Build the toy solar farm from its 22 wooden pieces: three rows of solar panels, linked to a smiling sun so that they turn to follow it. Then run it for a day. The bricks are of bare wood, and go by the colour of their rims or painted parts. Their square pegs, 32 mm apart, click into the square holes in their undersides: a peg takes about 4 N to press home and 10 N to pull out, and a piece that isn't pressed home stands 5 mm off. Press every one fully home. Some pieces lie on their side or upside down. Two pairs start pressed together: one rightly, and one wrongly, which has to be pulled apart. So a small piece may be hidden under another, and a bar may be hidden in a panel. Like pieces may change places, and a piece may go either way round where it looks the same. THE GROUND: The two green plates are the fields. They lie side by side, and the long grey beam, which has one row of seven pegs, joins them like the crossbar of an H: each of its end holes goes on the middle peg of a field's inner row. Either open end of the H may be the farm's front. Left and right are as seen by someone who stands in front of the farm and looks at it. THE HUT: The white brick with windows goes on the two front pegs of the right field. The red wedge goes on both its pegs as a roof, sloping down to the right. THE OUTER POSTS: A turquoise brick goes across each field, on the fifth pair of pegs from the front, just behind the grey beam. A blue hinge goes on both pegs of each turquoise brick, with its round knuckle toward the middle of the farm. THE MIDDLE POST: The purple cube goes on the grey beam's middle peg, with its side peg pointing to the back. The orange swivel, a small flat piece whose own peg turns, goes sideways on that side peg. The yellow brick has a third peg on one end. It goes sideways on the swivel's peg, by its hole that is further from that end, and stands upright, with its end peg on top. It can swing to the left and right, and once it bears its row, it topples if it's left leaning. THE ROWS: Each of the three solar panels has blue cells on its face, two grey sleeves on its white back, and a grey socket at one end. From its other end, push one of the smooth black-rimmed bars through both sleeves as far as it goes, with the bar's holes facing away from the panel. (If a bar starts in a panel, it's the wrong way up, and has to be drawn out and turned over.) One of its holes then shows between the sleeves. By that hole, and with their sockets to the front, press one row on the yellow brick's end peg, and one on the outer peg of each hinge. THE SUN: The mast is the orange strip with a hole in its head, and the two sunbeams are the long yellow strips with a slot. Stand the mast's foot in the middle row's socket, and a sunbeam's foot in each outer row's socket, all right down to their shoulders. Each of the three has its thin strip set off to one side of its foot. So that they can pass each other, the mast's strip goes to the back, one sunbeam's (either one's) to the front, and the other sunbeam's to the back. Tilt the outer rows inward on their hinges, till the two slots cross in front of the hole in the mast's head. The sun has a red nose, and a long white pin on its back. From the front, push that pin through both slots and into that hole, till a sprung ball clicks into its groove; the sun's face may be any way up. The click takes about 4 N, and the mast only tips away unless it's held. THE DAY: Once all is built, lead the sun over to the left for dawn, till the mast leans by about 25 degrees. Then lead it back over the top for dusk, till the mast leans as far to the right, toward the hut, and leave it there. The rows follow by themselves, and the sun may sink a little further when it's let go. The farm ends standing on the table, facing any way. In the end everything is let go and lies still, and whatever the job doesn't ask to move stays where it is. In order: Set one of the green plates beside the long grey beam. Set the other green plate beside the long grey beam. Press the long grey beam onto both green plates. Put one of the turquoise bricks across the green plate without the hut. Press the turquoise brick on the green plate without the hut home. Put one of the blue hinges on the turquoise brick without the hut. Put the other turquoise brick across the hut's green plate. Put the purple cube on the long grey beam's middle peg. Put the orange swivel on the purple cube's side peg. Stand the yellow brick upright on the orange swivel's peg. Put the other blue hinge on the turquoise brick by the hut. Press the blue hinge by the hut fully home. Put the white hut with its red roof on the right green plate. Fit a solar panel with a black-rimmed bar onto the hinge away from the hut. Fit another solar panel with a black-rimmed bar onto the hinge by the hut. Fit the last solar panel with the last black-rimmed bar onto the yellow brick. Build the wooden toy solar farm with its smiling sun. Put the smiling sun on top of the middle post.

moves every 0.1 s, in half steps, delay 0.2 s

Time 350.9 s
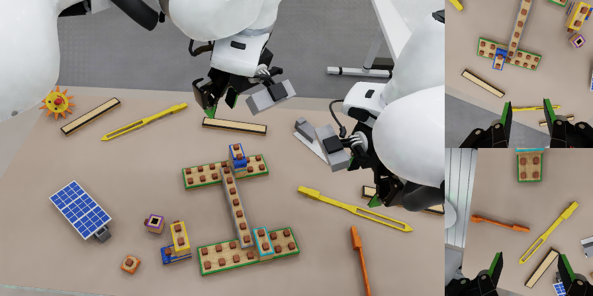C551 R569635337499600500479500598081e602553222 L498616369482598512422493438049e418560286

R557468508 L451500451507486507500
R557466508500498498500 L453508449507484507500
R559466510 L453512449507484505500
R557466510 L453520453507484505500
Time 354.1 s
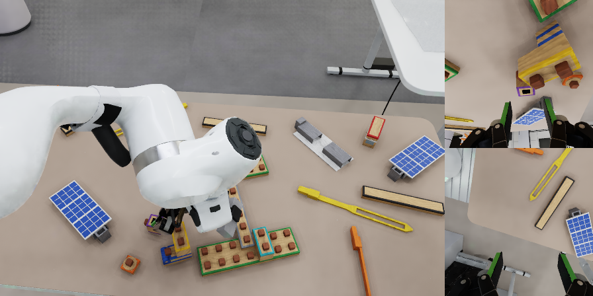C551 R623622340500600500478500598081e605554220 L466665339452587512475499403049e407553273

L488524503
L477548506
L475552509
L483538508
L490516505
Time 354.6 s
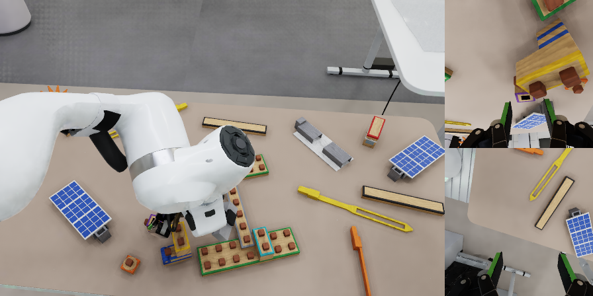C551 R623622340500600500478500598081e605554220 L463671339452587512475499403049e408554273

L492516503
L494512505
L498508504
L500504502500500498491
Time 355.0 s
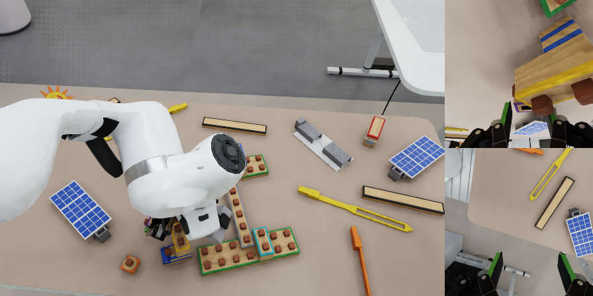C551 R623622340500600500478500598081e605554220 L460675340452587512475500403049e408554274

L500502500500500498491
L498502500500500500460
L498500500500500500460
L498500500500500500462
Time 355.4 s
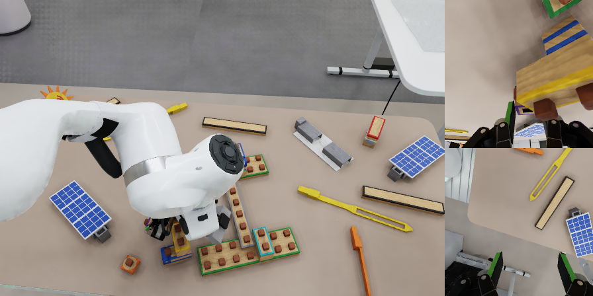C551 R623622340500600500478500598081e605554220 L460676340453587512475500403039e408554275

L498500500500500500468
L498492500500500500468
L500484500500500500468
L500450500
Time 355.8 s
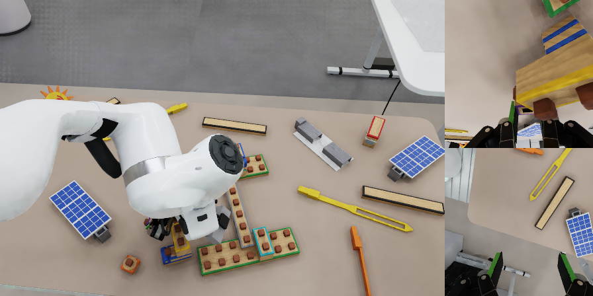C551 R623622340500600500478500598081e605554220 L460676340453587512475500403032e407554274

L500422498
L500442496
L502484496
L502516498
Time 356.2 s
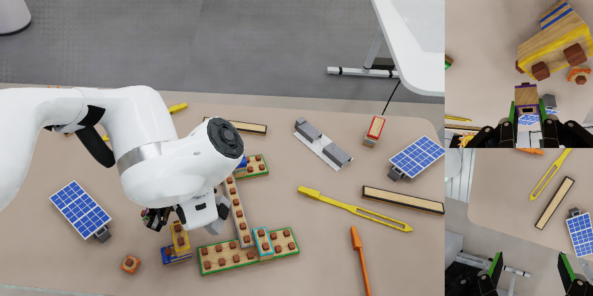C551 R623622340500600500478500598081e605554220 L460665341453587513475501403032e404553271

L504506502
L500496502
hold
hold
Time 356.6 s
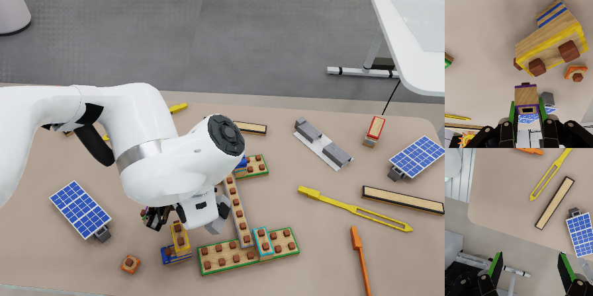C551 R623622340500600500478500598081e605554220 L460665340453587512475500403031e404552270

hold
hold
R470502505499502510462 L515494505498498484490
R441506508498504518462 L527488509495498466490
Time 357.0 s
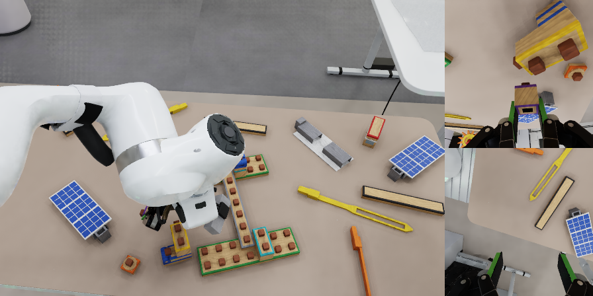C551 R623622340500600500478500598081e605554220 L460665340453587512475500403031e403552270

R427510512498506522465 L527482511492498459490
R431510511498506522475 L521484506492498463490
R433510511498504522484 L531490505492498463490
R433510511498504522493 L531488507492498461490
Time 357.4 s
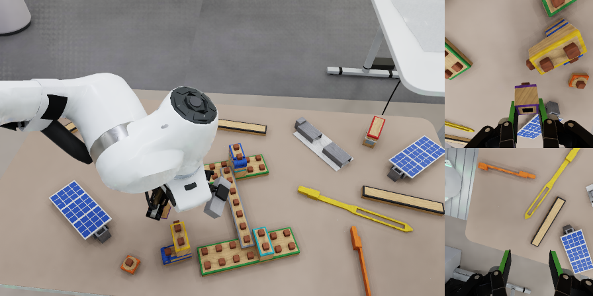C551 R611623341487599500482498598054e606554221 L465662343473596508477502403031e398551266

R431510513498506522500 L527484509494496460490
R431510513498506522500 L527484505494496462490
R431510511498504522500 L531486505492498463490
R431510513498504522500 L531486507492498461490
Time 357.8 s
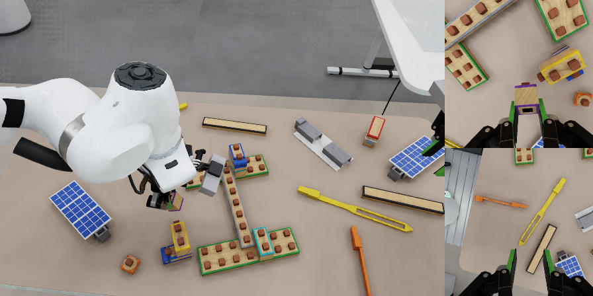C551 R597625343470595499486496599042e607554223 L472659345501600504480504402031e393551263

R433510513498504522500 L529486509494498460490
R431508513498504522500 L531484505494498460490
R429510511498506522500 L533484505492498461490
R431510511498506522500 L531484509492498461490
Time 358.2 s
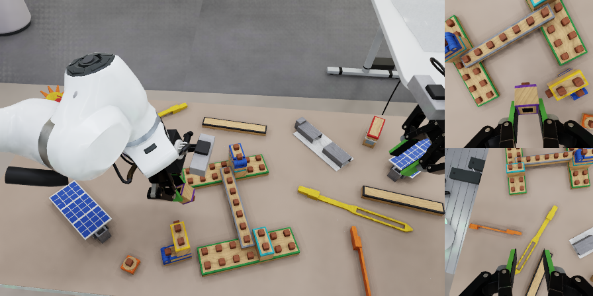C551 R582627345455589500490495599042e608553225 L478655348529596499483504402031e389550262

R433510511498504522500 L531484509494498460490
R431508513498504522500 L531484509494498460490
R431510515498504522500 L533482509494498460490
R431510513500504522500 L533482511494498460490
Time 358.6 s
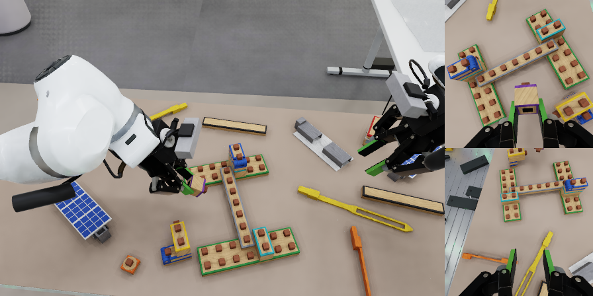C551 R567628347440580500494495600042e608553227 L484652350555584496486504401031e386551264

R431510513500504522500 L533482511494498460490
R431510511498506522500 L533482511492498461490
R429510513498504522500 L531482513494498460490
R431510513498504522500 L531482513494498460490
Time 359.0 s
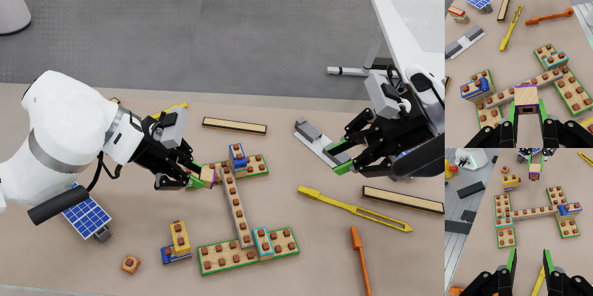C551 R553630349428569502499495600042e608552231 L491648352576565493489502401031e386551268

R431508513498504522500 L533480513494498462490
R431508513500504522500 L536478514494498464490
R431508513500506522500 L523488510498498480490
R429510513498506522500 L508498503
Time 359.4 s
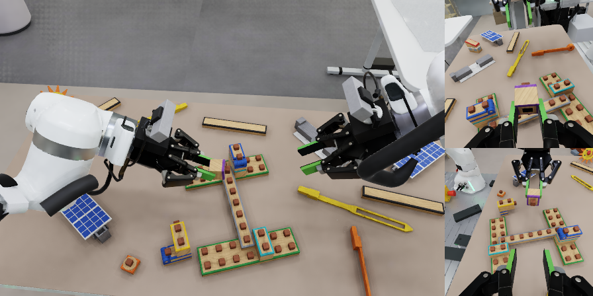C551 R538632351418557504503497600042e607552236 L497644354591541492491500400031e390551272

R459506508499502512500 L500496498
R465506510501502512500 L500496498
R463500508499502514500
R454508507499502514500
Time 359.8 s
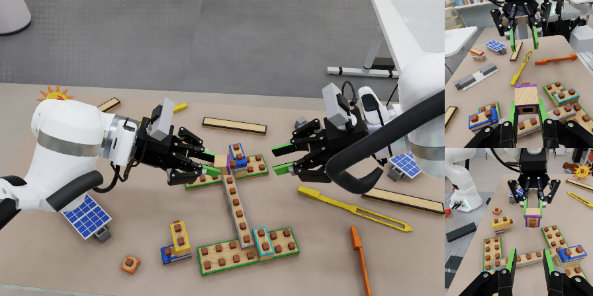C551 R527633352411546506506498600042e604551242 L499643355593536493492501400031e392552274

R473508507499500506500
R481500508500502504500
R480500504500500504500
R474506503
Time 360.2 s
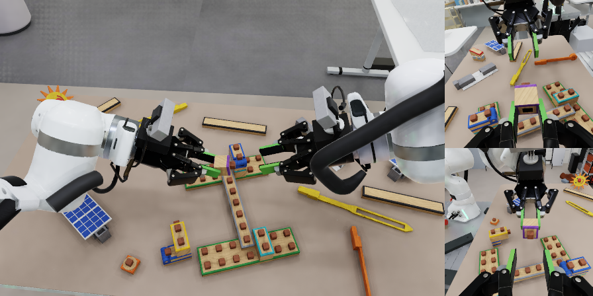C551 R520634353408539508508499600042e601551245 L499643355593536493492501400031e392552274

R478508504500500502500
R483504506
R484504504500500504500
R484504504
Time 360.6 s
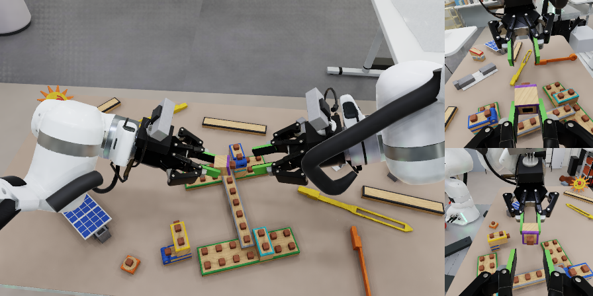C551 R517635354408537508508499600042e600551247 L499643355593536493492501400031e392552274

R482504504
R488500503
R492500503
hold
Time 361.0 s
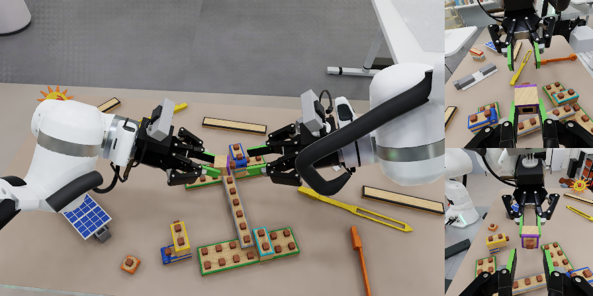C551 R514636354407536508508499600042e598551248 L499643355593536493492501400031e392552274

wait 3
R480508502500500496500
R466514503499500494500
R460516504499500492500
R476510504
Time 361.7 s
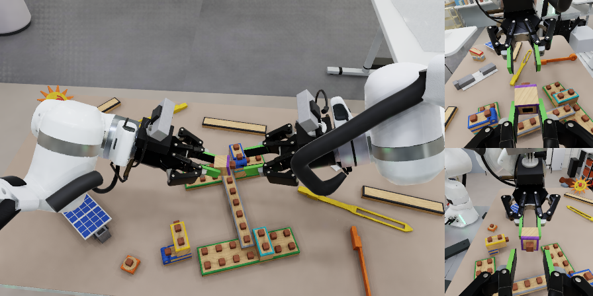C551 R511637354408537508508499600042e597551249 L499643355593536493492501400031e392552274

R486506503
R488506503
R484508502
R484506504
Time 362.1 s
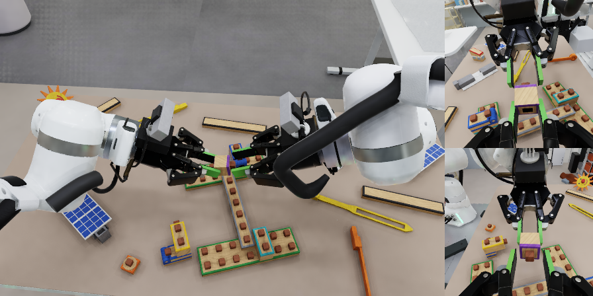C551 R506639355409540508508499600042e594552251 L499643355593536493492501400031e392552274

R486504501
R486506501
R492504503
R494502503
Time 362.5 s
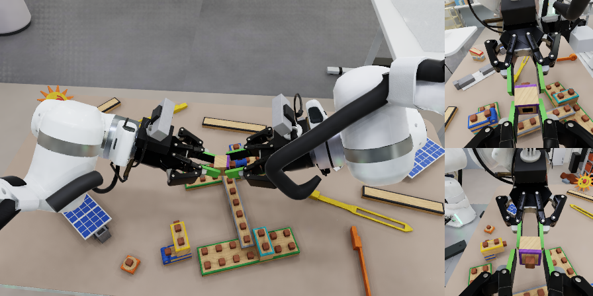C551 R503640355409540508508500600042e593552253 L499643355593536493492501400031e392552274

hold
R498502500500502500494
R498502500500502500494
R498502500500500498460
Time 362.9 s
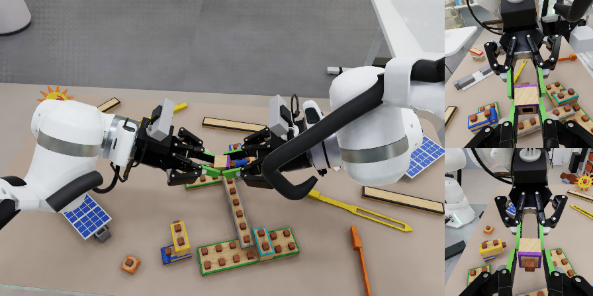C551 R502641355409540508508499600041e592552253 L499643355593536493492501400031e392552274

R498500500500500498464
R500500500500500500467
R500500500500500500469
R500500500500500500469
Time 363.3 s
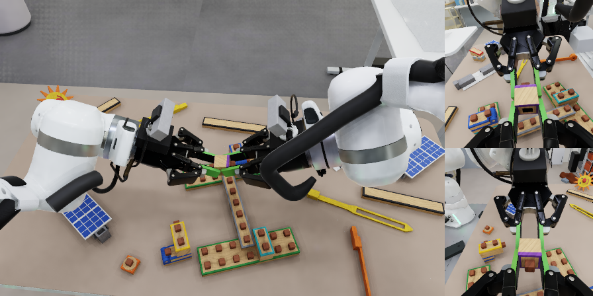C551 R502641355409540508509499600031e592552253 L499643355593536493492501400031e392552274

R500500500500500500469
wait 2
L500498500500500500514
L500498500500500500511
L500498500500500500511
L500500500500500500506
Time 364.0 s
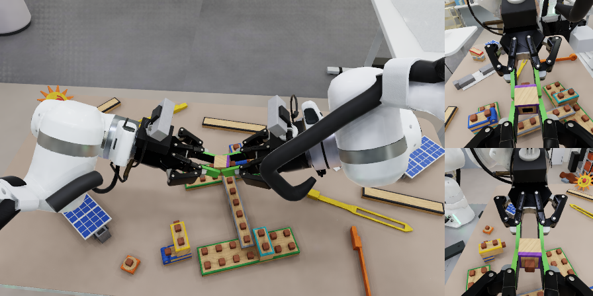C551 R502641355409540508509499600031e592552253 L499643355593536493492501400034e392552274

L494500501
L488498501
L472490503
L464486502
